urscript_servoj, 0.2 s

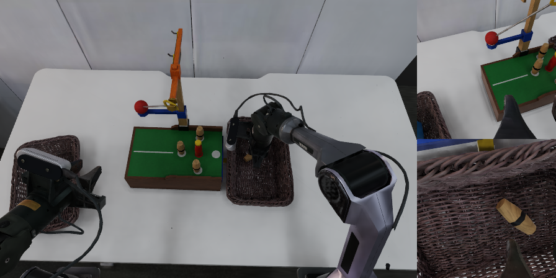R joints 24 114 -75 -13 47 -46, 381 -169 99, 16 -5 -99, 97 -21 16, 37. L joints -18 34 -31 -2 32 3, 219 231 320, 80 -27 -53, -33 -94 -1, 37. Camera -20 -15 884, 48 -1 -88, -1 -100 1
servoj([0.4170, 1.9959, -1.3174, -0.2199, 0.8224, -0.8043]) # right
rq_move(160) # right
servoj([-0.3145, 0.5980, -0.5343, -0.0389, 0.5629, 0.0522]) # left
rq_move(160) # left

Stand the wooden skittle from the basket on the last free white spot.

servoj([0.3765, 2.0247, -1.3701, -0.1430, 0.8802, -0.5265]) # right
rq_move(157) # right
rq_move(158) # left
